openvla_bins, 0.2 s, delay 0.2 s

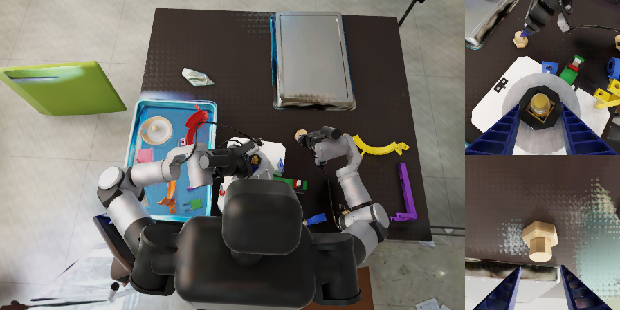R 315 -84 1380, -10 -15 98, -97 24 -7, 50. L 77 22 1139, 65 -4 76, 43 84 -32, 47. Camera 1341, -1 -35 -94

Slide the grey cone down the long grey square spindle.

128 128 128 128 128 128 126 128 129 130 128 128 128 4
